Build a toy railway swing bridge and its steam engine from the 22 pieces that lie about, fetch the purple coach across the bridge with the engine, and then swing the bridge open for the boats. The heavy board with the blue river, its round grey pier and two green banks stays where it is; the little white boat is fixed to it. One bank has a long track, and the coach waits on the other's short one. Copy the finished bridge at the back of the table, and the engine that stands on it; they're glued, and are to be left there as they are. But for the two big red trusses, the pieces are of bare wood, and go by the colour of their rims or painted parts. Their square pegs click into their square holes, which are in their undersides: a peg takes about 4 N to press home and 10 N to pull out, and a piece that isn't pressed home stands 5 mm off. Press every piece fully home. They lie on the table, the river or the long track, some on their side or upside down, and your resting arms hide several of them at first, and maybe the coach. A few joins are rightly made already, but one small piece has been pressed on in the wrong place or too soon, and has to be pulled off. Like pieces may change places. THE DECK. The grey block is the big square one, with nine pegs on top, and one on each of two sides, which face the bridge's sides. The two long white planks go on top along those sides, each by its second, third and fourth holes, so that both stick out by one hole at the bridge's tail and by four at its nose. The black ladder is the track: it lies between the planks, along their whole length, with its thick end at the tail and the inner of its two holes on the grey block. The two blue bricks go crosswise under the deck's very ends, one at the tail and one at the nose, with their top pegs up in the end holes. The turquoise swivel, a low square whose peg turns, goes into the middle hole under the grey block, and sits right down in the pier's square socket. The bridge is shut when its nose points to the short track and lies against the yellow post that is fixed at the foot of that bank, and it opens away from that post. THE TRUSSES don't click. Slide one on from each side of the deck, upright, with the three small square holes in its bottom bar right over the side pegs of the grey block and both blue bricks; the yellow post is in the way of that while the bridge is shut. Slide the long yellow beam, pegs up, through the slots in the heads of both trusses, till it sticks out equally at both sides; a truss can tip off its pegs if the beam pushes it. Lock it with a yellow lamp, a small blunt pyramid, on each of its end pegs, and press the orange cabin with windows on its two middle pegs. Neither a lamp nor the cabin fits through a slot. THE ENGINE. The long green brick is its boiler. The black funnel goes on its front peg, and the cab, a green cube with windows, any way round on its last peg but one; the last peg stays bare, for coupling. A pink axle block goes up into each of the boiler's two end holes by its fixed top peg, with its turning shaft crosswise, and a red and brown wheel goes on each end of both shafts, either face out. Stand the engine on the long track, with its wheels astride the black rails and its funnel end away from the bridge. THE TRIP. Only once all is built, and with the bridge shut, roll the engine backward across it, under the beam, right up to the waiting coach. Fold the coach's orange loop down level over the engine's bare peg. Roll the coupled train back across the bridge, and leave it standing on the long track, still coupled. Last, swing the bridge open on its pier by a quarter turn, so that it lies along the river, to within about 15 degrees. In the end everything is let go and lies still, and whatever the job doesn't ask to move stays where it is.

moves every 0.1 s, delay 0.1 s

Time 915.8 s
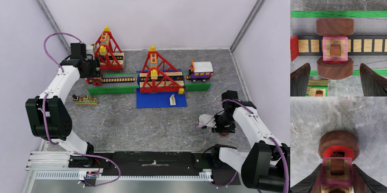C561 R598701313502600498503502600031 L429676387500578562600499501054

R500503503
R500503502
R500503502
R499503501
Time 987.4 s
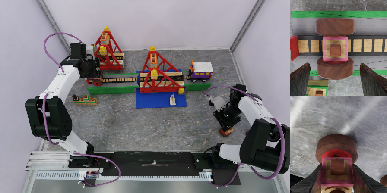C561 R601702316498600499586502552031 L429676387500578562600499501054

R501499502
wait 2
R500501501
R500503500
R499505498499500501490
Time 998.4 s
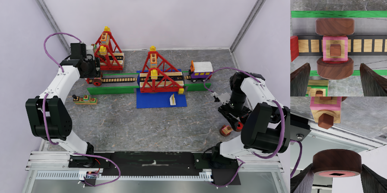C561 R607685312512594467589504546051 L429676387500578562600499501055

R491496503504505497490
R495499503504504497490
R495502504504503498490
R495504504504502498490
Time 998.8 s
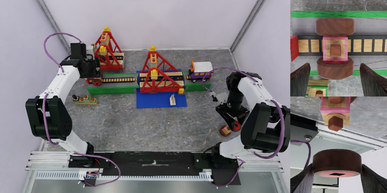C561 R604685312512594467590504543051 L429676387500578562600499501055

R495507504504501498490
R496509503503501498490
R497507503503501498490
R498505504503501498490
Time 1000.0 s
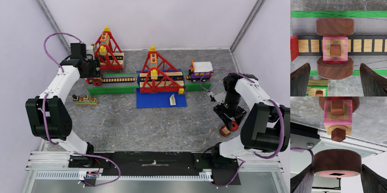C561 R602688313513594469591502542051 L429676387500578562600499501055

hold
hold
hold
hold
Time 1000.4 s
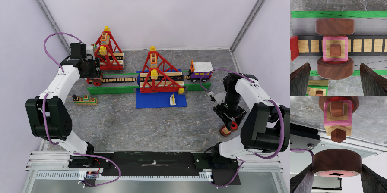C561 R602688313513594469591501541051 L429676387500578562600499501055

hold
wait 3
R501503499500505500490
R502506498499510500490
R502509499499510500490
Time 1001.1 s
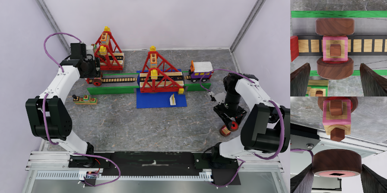C561 R602687313513594470591500541051 L429676387500578562600499501055

R501511499499508500490
R500511500499505501490
R499509500499504501490
R500506501499503501490
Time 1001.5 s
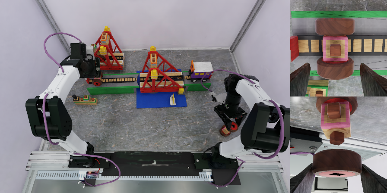C561 R603689313513594470593499536051 L429676387500578562600499501055

R500505501499503501490
R500505500498503502490
R500505500498503502490
R499504500498502502490
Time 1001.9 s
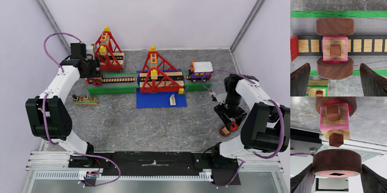C561 R603689313513594469594499535051 L429676387500578562600499501055

R498502501
R498501501
hold
hold
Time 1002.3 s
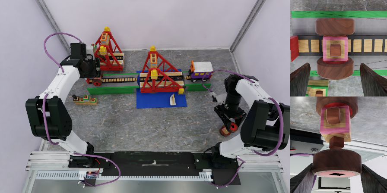C561 R603690313511594468594500534051 L429676387500578562600499501055

hold
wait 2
R500502501
R500505501
R500506501
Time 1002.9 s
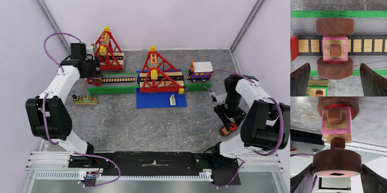C561 R603691313510594468594501534051 L429676387500578562600499501055

R500507500
R500507499
R500507498
R500505498
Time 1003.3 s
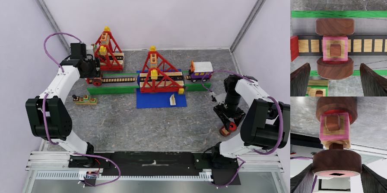C561 R603692314511594469594501534051 L429676387500578562600499501055

R500504497
R500504497
R500504497
R500504498
R500503499
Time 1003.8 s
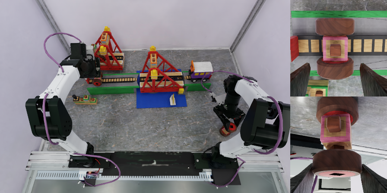C561 R603693313510594468594501534051 L429676387500578562600499501055

hold
hold
hold
hold
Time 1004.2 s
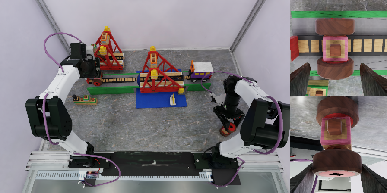C561 R603693313510594469594501534051 L429676387500578562600499501055

hold
R500501499
R500504500
R500506502501500500490
R499507504502500501490
R499509506503501501490
R498511507503501502490
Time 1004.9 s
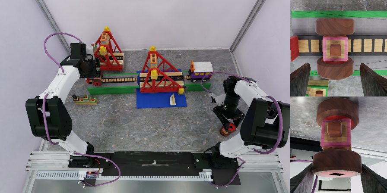C561 R603694313510594469594501534051 L429676387500578562600499501055

R498511508503501502490
R499509507503501501490
R499507506503500501490
R498507505
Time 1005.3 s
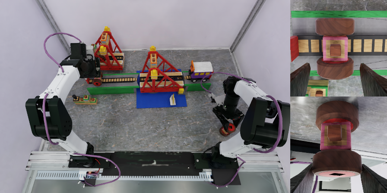C561 R603695313510594469594501533051 L429676387500578562600499501055

R498507505
R498507505
R498507505
R498507505503500501490
R498507505503500501490
R500493503501500501490
R501480500500500500490
R497460510505499496490
R493440521509497492490
R488430535516497488490
R483429541520496485490
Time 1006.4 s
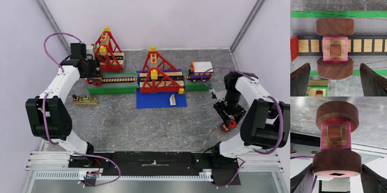C561 R602687319512596474594497534051 L429676387500578562600499501055

R480435541521499485490
R479441541522500485490
R476444542524502486490
R473448544525503488490
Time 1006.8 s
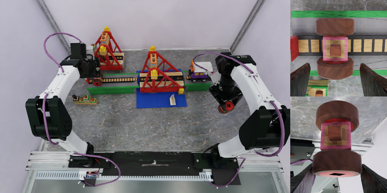C561 R594668333524597497590479537051 L429676387500578562600499501055

R469451545525504490490
R467452545527504492490
R463452544528504494490
R460452543529504497490
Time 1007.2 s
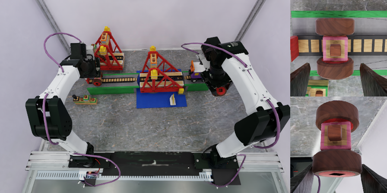C561 R582655347531593518588465532051 L429676387500578562600499501055

R462457537527505499490
R466462532525505500490
R469466527523505500490
R480473520518505500490
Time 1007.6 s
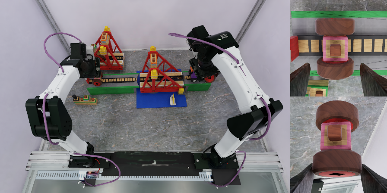C561 R569645357530587538588459524051 L429676387500578562600499501055

R478472520518505501490
R475471520519504503490
R467467523522504504490
R473472518519503503490
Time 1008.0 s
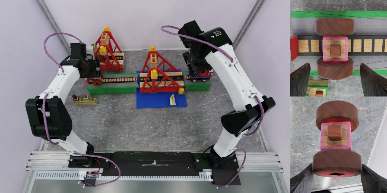C561 R561640362529583547589459518051 L429676387500578562600499501055

R472472518519503505490
R470472518520504506490
R463468521523504508490
R470473517520503506490
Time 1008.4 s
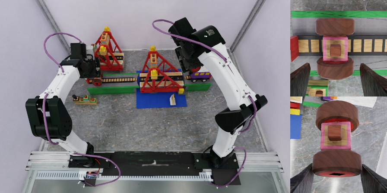C561 R552636366526578556591461513051 L429676387500578562600499501055

R468474517520504508490
R466473518521504509490
R457470521524504512490
R450473519524503514490
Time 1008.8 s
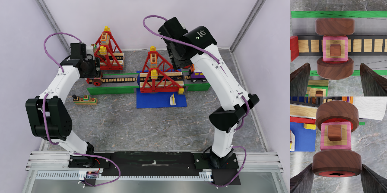C561 R542633368522573564593464510051 L429676387500578562600499501055

R449475518524504515490
R449476518524504517490
R448476517524505518490
R447478516524505519490
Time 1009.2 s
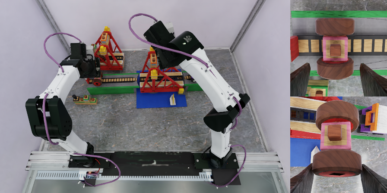C561 R527632370514566574596472507051 L429676387500578562600499501055

R447481515523505519490
R460485514518505515490
R461486513518504516490
R459487513518505517490
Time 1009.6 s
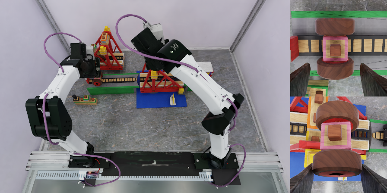C561 R514633372507559581598482505051 L429676387500578562600499501055

R452490510518504518490
R461481507517503517490
R461486509517504518490
R462494511515504517490
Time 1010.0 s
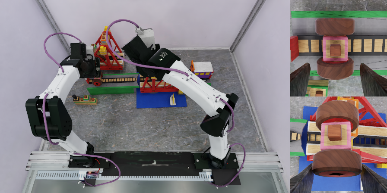C561 R503636372501553585599491504051 L429676387500578562600499501055

R458500510515504518490
R464491508514503516490
R465495509514504516490
R466500511513504516490
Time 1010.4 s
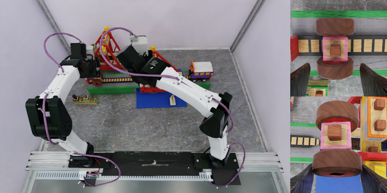C561 R494642373497549587600498504051 L429676387500578562600499501055

R464509512513504515490
R470503510511504513490
R471505511511503513490
R473506512511503513490
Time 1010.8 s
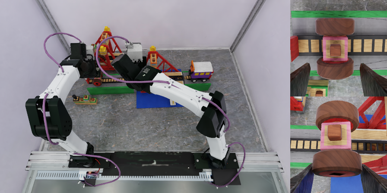C561 R487651375495546589600503504051 L429676387500578562600499501055

R473511513511504513490
R476504511510504511490
R474506511509503511490
R474508510509503511490
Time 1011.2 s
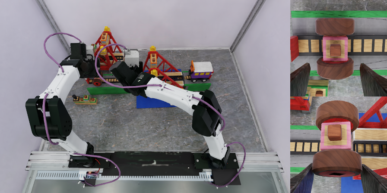C561 R482661377494544590600506504051 L429676387500578562600499501055

R472512512510503512490
R477507509509503511490
R476508509509503510490
R477504508509503511490
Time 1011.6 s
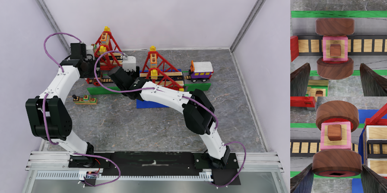C561 R477671379493543590600508504051 L429676387500578562600499501055

R475501509510503512490
R478501508509503511490
R480499507508503510490
R484495506508503509490
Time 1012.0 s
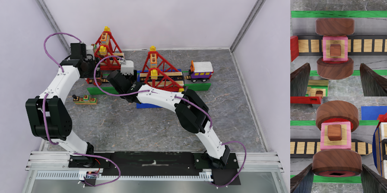C561 R473678381492541591599510504051 L429676387500578562600499501055

R487491504508503509490
R488489503508503509490
R490489503507503508490
R490490503507503508490
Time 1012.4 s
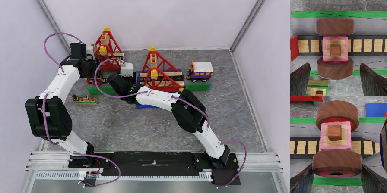C561 R471682382492540591599512504051 L429676387500578562600499501055

R490492502507503507490
R491492502507503507490
R491490502507503507490
R491486502507503507490
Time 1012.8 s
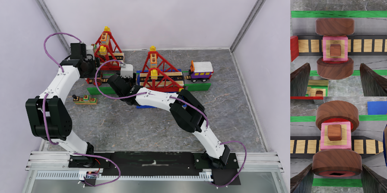C561 R471685382491540591599512504051 L429676387500578562600499501055

R491483502507503507490
R491482502507503507490
R492482501506503507490
R492483501506503507490
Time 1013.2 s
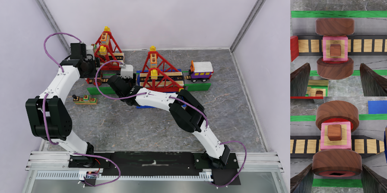C561 R471685382492539591599513504051 L429676387500578562600499501055

R492484501506502506490
R494486502505502505490
R496489503503501504490
R499493503
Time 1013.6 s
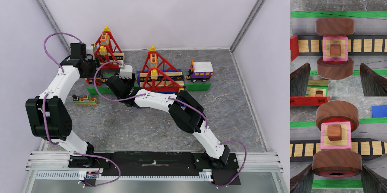C561 R469682382492535593599517503051 L429676387500578562600499501055

R500496502
R500497502
R500497501
R500498501
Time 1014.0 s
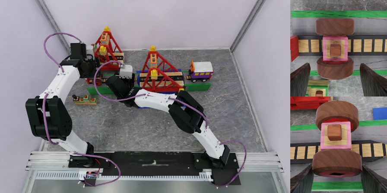C561 R469682382492534594598518502051 L429676387500578562600499501055

R500498501
R500497501
R500498501
R499497500
R499498500
R499498499
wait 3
R500505499500499498490
R500509499
R500509499501499498490
R500512500
R500515500501500497490
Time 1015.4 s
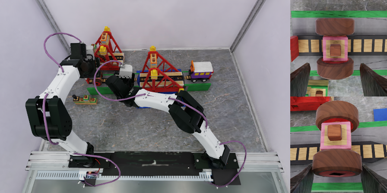C561 R468681382491533594598519502051 L429676387500578562600499501055

R502518500501500496490
R503521500500500495490
R503522499500500495490
R504524499500500495490
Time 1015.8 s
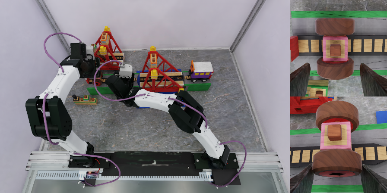C561 R467680383491532594598520503051 L429676387500578562600499501055

R504525499500500495490
R504525499500500494490
R504523499500500494490
R505521499499500494490
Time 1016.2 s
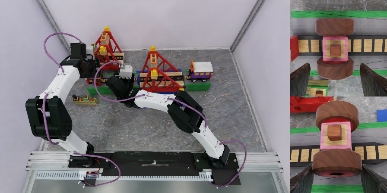C561 R467682383491532594598520503051 L429676387500578562600499501055

R505519498499500495490
R505518498499500495490
R505518498500500495490
R504517499500500495490
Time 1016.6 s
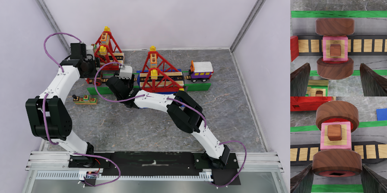C561 R468683383491532594598519503051 L429676387500578562600499501055

R503512499500500497490
R501505500
R501498500
R501498500
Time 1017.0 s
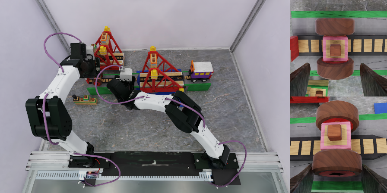C561 R468687383491533594599516504051 L429676387500578562600499501055

R501498500
hold
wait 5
R500499500500500500508
R500500500
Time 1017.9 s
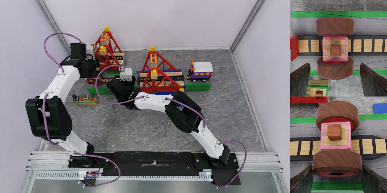C561 R469687383492533594599516503051 L429676387500578562600499501055

R500500500500500500524
R500500500500500500524
R500500500500500500518
hold
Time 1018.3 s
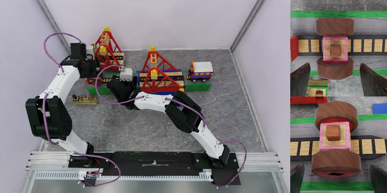C561 R469687383492533594599516503074 L429676387500578562600499501055

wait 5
R501495495
R502490490
R504479481
R505465474
